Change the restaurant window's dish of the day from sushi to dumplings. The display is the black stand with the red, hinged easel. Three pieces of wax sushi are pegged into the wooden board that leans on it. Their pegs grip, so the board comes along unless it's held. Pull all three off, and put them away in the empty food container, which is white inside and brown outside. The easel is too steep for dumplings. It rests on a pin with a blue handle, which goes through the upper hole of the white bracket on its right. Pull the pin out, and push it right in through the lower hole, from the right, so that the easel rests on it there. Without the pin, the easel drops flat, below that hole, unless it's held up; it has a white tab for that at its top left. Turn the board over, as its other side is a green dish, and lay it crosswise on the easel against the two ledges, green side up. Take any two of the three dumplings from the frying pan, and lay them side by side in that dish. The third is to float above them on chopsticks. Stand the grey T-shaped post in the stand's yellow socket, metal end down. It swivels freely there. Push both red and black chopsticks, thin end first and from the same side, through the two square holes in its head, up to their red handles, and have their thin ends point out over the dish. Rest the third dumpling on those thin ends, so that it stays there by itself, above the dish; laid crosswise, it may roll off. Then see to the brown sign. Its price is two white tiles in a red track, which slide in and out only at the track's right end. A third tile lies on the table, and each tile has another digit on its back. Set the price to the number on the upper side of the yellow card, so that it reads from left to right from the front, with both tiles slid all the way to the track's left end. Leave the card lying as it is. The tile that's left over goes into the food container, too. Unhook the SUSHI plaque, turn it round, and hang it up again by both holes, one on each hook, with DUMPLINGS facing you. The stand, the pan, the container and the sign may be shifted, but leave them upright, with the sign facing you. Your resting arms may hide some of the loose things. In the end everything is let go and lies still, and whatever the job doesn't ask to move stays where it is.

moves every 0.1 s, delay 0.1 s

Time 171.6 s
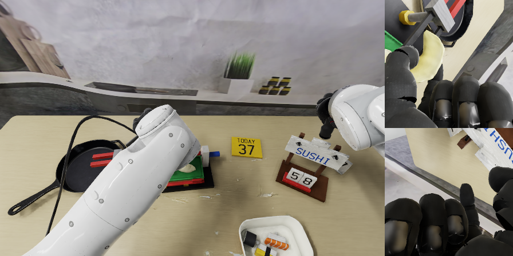C546 R583594344512599493449500414028e605560242 L461609341456589488475500597026e439585251

L501507498500502500490e506506491
L500504498e509506491
L501506497
L501506500
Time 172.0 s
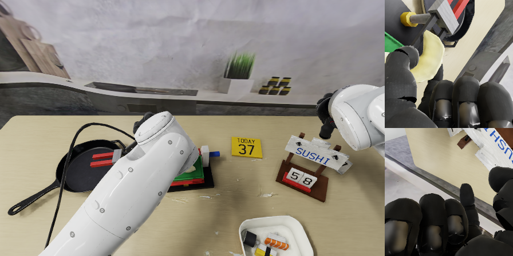C546 R583594344512599493449500414028e605560242 L461611341456589489476500597026e440587248

L501508500
L500508499
L500508499e507503494
L500510499e508503494
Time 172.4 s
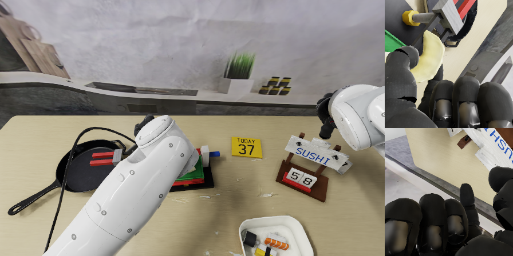C546 R583594344512599493449500414028e605560242 L461613342455589491477499597026e441588247

L500500500500500500490
L500500500
hold
hold
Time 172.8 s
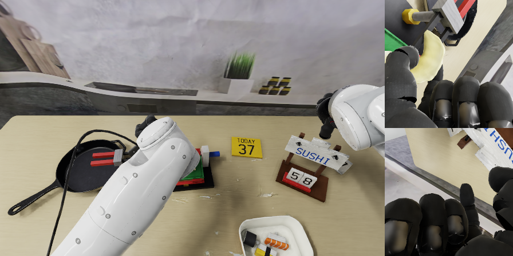C546 R583594344512599493449500414028e605560242 L462613341456589491477499597026e442588246

hold
hold
L500501500500500500514
L500501500500500500508
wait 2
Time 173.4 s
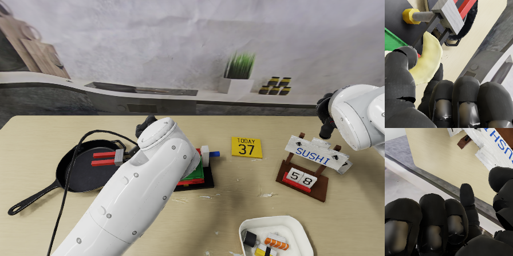C546 R583594344512599493449500414028e605560242 L462614341456589490477499597027e442588246

hold
hold
L500499500500500499515
L500499500500500499515
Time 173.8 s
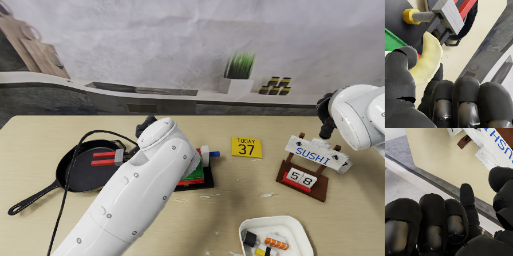C546 R583594344512599493449500414028e605560242 L462614342456589490477499597034e442588247

L500492500500500500507
L499485500
L500480501
L501479502e511499500
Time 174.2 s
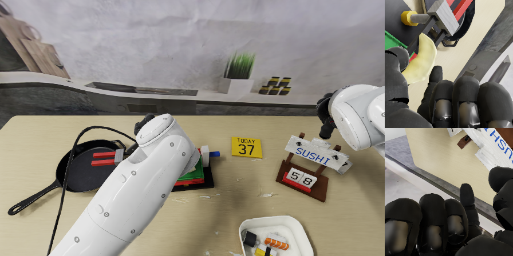C546 R583594344512599493449500414028e605560242 L461610341455589490477499597040e443588247

L502480501e514500499
L503482500
L500490500
L500495501
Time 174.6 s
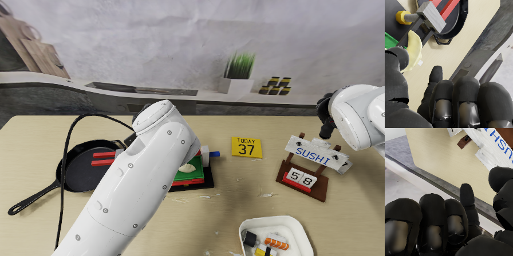C546 R583594344512599493449500414028e605560241 L462603341455589490477499597040e446587247

hold
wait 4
R500512500501499499500
R501524499502499499500
R501529497
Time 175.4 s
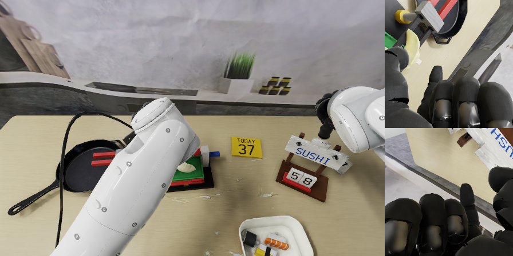C546 R583598344513599496450503413028e605561241 L462603341456589490477499597040e446587248

R501525497
R501521499
R502521499
R502514498500499500472
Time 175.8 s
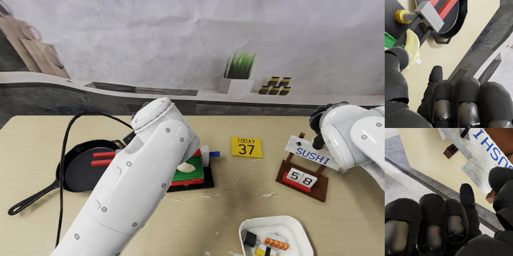C546 R583606344513599495450502413028e605563239 L462603341456589490477499597040e446587248

R501506498500499500472
R501502499
R502502499
R502502499
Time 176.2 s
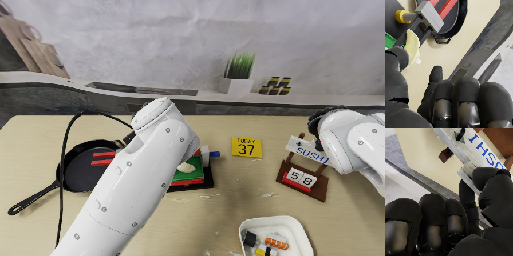C546 R583608344513599496451503413007e605564238 L462603341456589490477499597040e446587248

R499499497
R497496494
R495495491
R494495489
R494495487
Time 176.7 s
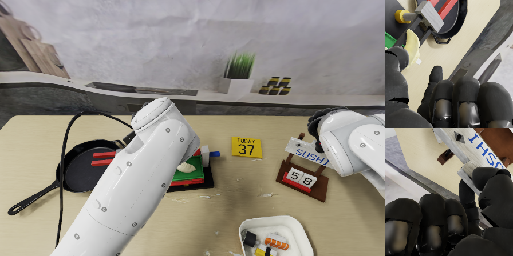C546 R581606340512599495451502413007e605563237 L462603341456589490477499597040e446587248

R494495487
R495496491
R496497493
R497498493
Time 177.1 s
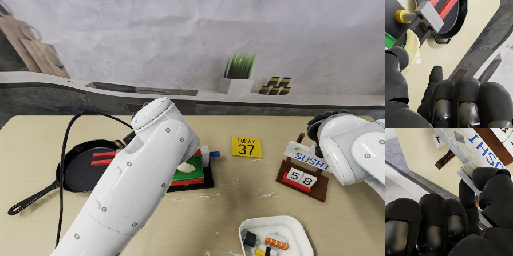C546 R579605336512599495451502413007e607563235 L462603341456589490477499597040e446587248

R497498493
R497498493
R497498494
R498499494
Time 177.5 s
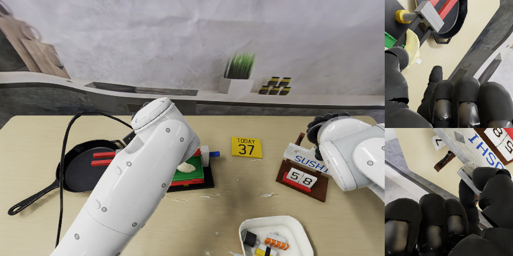C546 R577604333512599495451502413007e608562234 L462603341456589490477499597040e446587248

R499499496
R500500498
hold
hold
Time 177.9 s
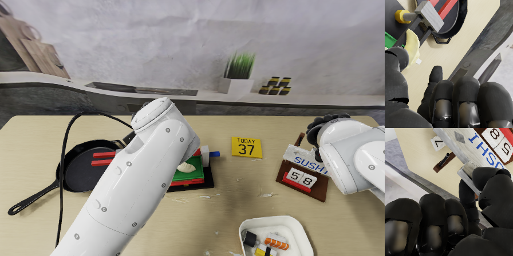C546 R577604332513599495451502413007e608561233 L462603341456589490477499597040e444588246

hold
R491503495499492499497 L493493498505502498500
R481506491499484499497 L485487496510503496500
R477508489499481499497 L475495492515504496500
R477508488498481499497 L472504491517504495500
R478508489498482500497 L467509485515504495500e460515451
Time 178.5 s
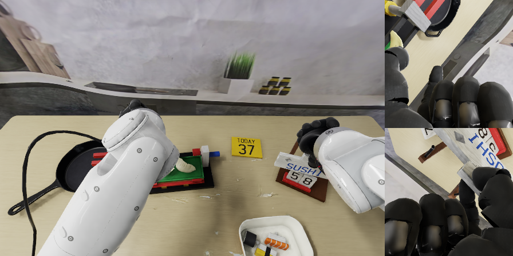C546 R568606329515599497475501403007e611559230 L454599340463592512482480596040e435592237

R479507490499483500497 L465508482514505494500
R487506493499489500497 L474507485508503496500
R488505493499491500497 L475505481501501497495
R487505494499489499497 L476500478498502495495
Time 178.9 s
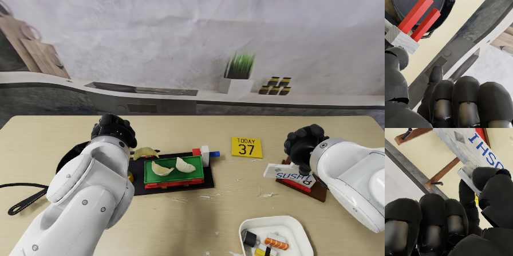C546 R562608326516599500493501400007e613557227 L444601334471592526485469594040e422594221

R485506493499487500497 L469498475498501496500
R490504495499492500497 L478498483
R491504494499493500497 L480498482496500498500
R487504494499489500497 L479498476493501495500
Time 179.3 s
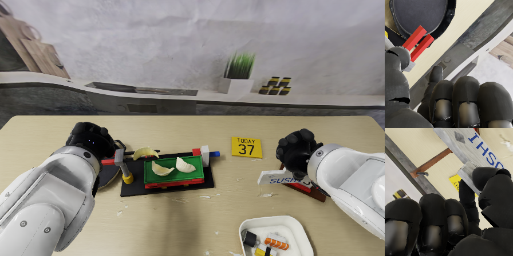C546 R557610324516599501508500400007e613556226 L436600326477595522485474596039e416593213

R485505493499488500497 L471494474494500496500
R490504495499492500497 L479497482496500498500
R490504495499492499497 L477496485495501498495
R487505494499488499497 L472496482492504496495
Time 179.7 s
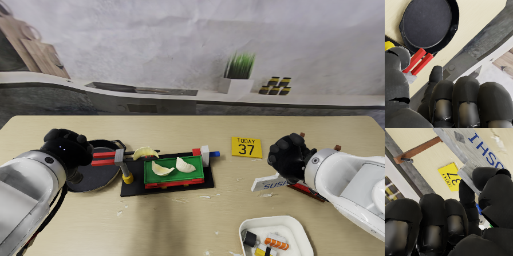C546 R552611321517599502522498402007e614555226 L428599318484598514487484598035e411592207

R485505494499487500497 L465493482492503496500
R484506493499486500497 L462492491491506496500
R480506492499483500497 L460491500490511496500
R488504495500489500497 L469492504494505499500
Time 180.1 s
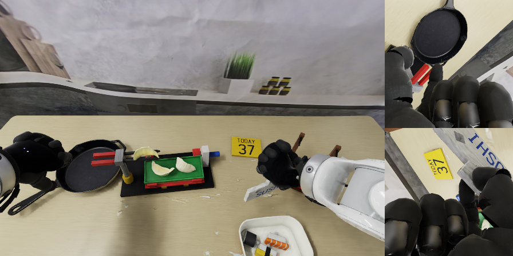C546 R544614318516599504544496410007e614555226 L416596313493600501500499600034e405589207

R488504496500489500497 L483495504
R482506492499484499497
R477508491498482499497
R477507492499482500497
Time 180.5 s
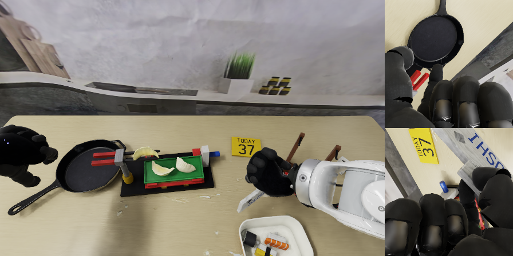C546 R536616314516598507565495424007e612557229 L412595314492600500499500600034e402587210

R478507492499482500497
R478507491499481500497
R477507492499481500497
R478507492498482500497
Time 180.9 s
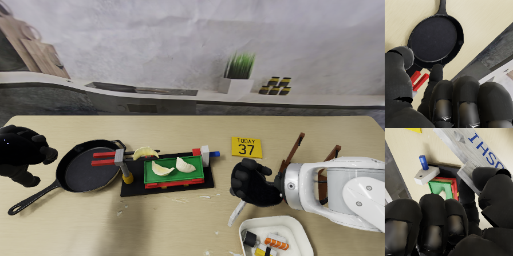C546 R528619310515598510581494442007e610559232 L411595314492600500499500600034e401587210

R477507492498482500497
R477507492499481499497
R477507491499481499497
R477506492498482500497
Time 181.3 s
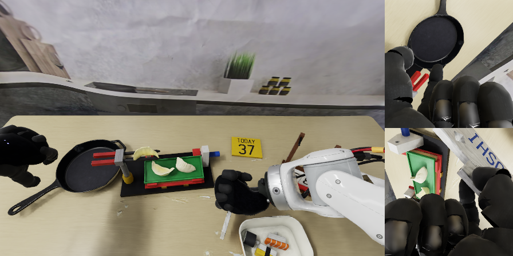C546 R518622306513598512594492468006e605562239 L411595314492600500499500600034e401587210

R477507492498482500497
R478507492499482500497e488494527
R487504495499489500497e494490520
R492507498500492499497
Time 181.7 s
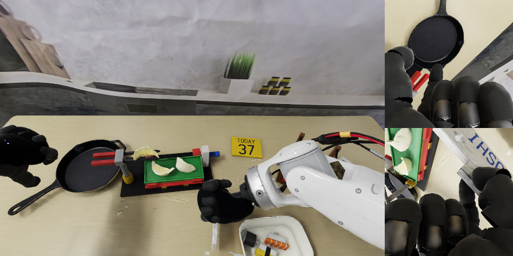C546 R510625302510599513599491491006e600563248 L412595314492600500499500600034e401587210

R490511497500491499497
R490509496499493500497
R496509499499497500497
R499510501e499493508
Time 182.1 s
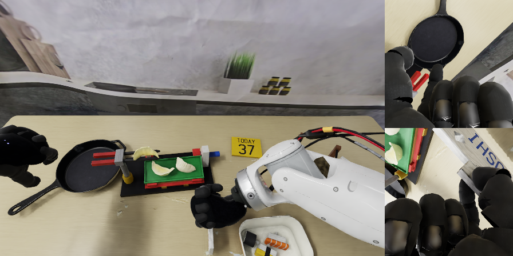C546 R507628301509599513600491499006e598562251 L412595314492600500499500600034e401587210

R500509500e500492508
R502505500
R501505500
R500506501
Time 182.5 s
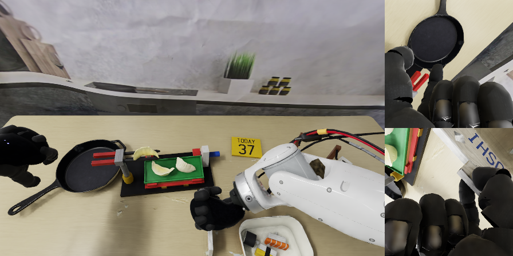C546 R507630301509599513600491499006e597561253 L412595314492600500499500600034e401587210

R500508500
R500508499
R500505499499500500525e499496505
R500502499499500500525e500495505
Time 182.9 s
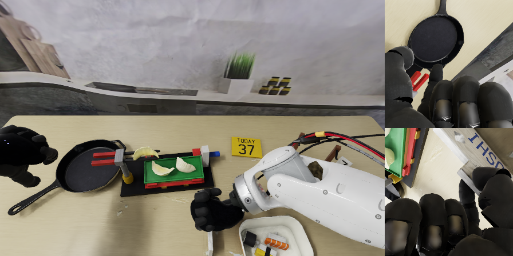C546 R506633301509599513600491499012e597561253 L412595314492600500499500600034e401587210

R501501500500499499514
hold
hold
hold
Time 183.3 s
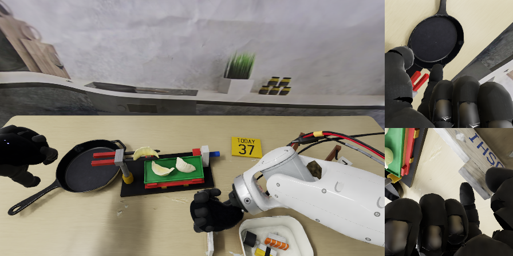C546 R507633301509599513600491500025e598559254 L412595314492600500499500600033e401587210

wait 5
R502484503501501500500
R504467506503502500500
R509467518509506499500
R514477526513508498500
R512487520510506499500
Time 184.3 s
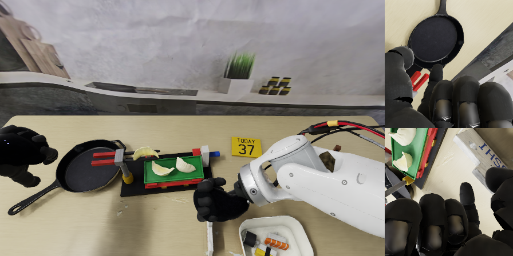C546 R511623308513597522599489492025e601556252 L412595314492600500499500600033e401587210

R512488520510507499500
R515487524512509498500e509491494
R512489519509506499500e507492496
R514491517509507498500
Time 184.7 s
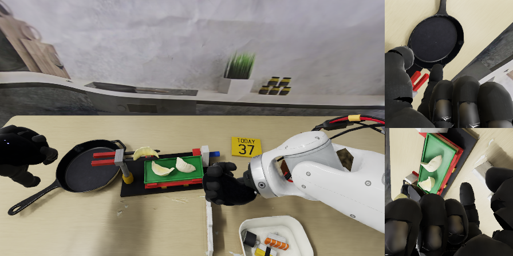C546 R517618317519591536597489478025e605554249 L412595314492600500499500600033e401587210

R519491523512512497500
R512493514508508498500
R511495511506508499500
R518494517509513498500
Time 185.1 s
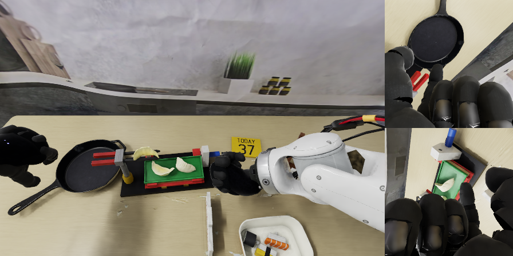C546 R522616324526586543593489466025e606553247 L412595314492600500499500600033e401587210

R522496518510516497500
R520497515509516498500
R520499513508517498500
R521500512507517498500
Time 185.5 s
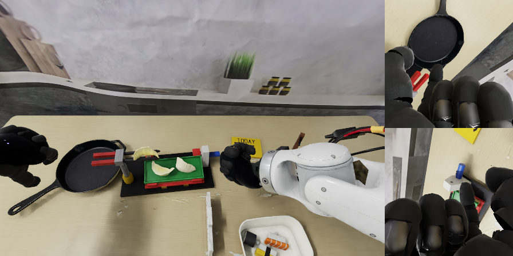C546 R532614332541578547581492442025e607555244 L412595314492600500499500600033e401587210

R518502510506517499500
R518502509506517499500
R519503508506517498500
R520504509506518498500
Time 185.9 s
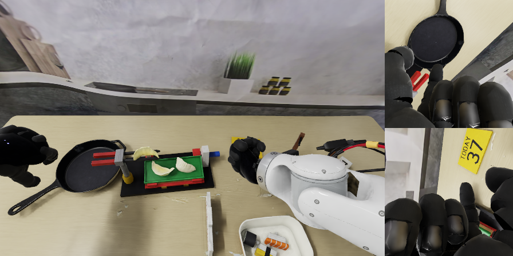C546 R540615336555573542564496423025e605558244 L412595314492600500499500600033e401587210

R520505508505518499500
R520506508504518499500
R521506507504519498500
R521507506504519498500
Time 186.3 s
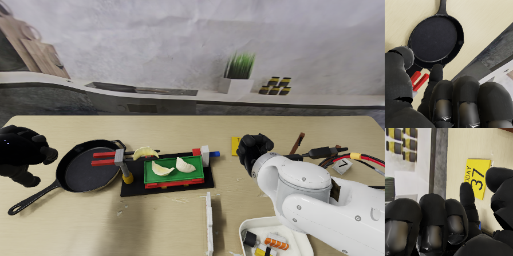C546 R549617340566568530540501409025e601563245 L412595314492600500499500600033e401587210

R521509504503518498500
R521510503503519498500
R521510502502519497500
R521512501501519497500
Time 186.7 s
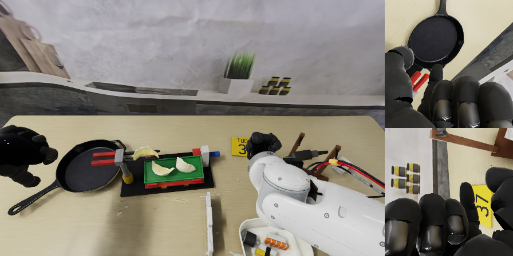C546 R557620341575565514515504401025e594569248 L412595314492600500499500600033e401587210

R522512500501519498500e480515504
R521514498500519498500
R522516496499520498500
R522516495498520498500
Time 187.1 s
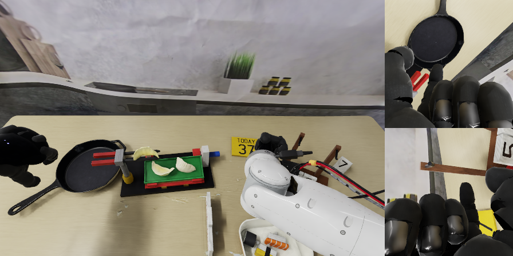C546 R565626341578562493487505401025e586574250 L412595314492600500499500600033e401587210

R520515495498518498500
R517512495498515498500
R514510495498512499500
R508505498499507500500
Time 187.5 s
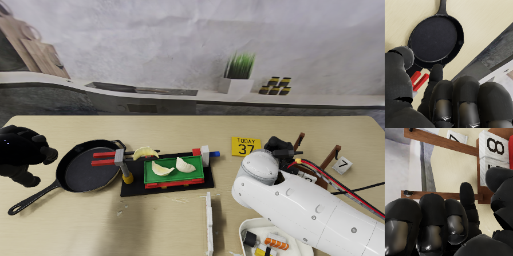C546 R572631338576559474466503406025e579576253 L412595314492600500499500600033e401587210

R507505498499506500500
R507506497499507499500
R507506497499507499500
R506504497500506500500
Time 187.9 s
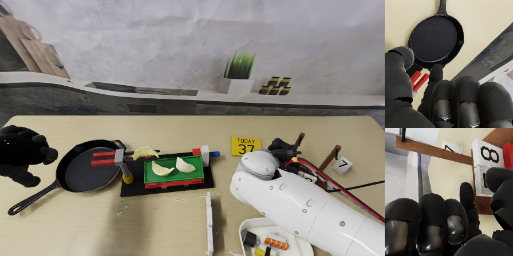C546 R574634337575558467459502409025e576577255 L412595314492600500499500600033e401587210

R506503497500506500500
R506504497499505500500
R506505498499505500500
R505503498499504500500e493504499
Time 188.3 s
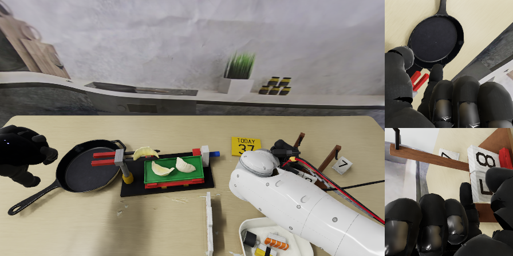C546 R577635337573557462453501412025e574577255 L412595314492600500499500600033e401587210

R502501499e496504498
R500502498
hold
hold
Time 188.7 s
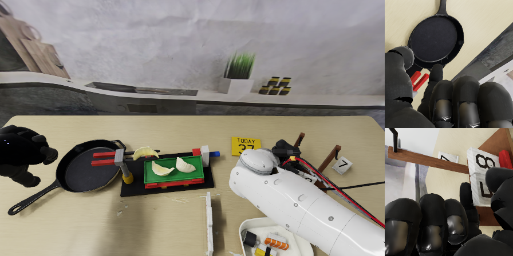C546 R577635337572557461452501412025e573578255 L412595314492600500499500600033e401587210

hold
R508504494
R516507490500502500500
R519507489
R515506491
R508504495500500501473
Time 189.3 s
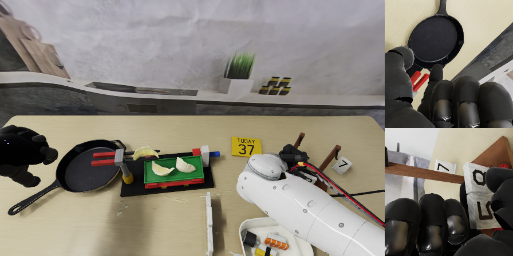C546 R583638333572557460450501413025e576578253 L412595314492600500499500600033e401587210

R502502498500500501473
hold
hold
hold
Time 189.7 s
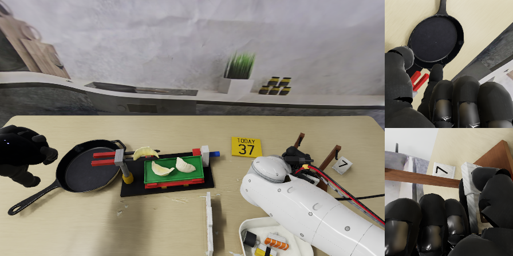C546 R584638332571557459450501413007e578578251 L412595314492600500499500600033e401587210

R506499496
R513499492
R512499494
R512499494
R511499494
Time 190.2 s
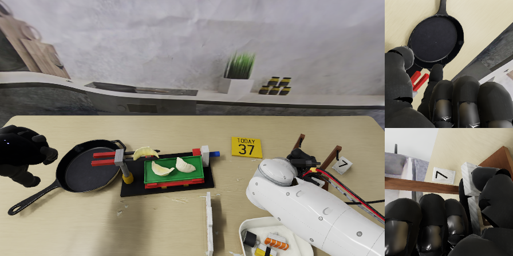C546 R587638330571558460451500413007e581578249 L412595314492600500499500600033e401587210

R514499494
R509499496e503503493
R508499496e502503493
R508499496
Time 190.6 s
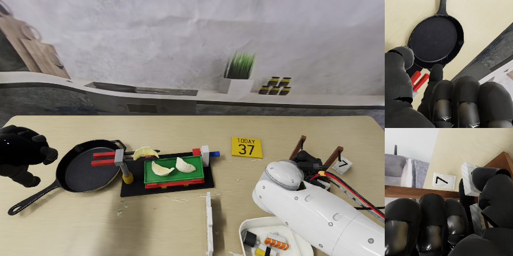C546 R590638328571558460451500413007e584578247 L412595314492600500499500600033e401587210

R509499496
R510499496
R508499497
R506499498
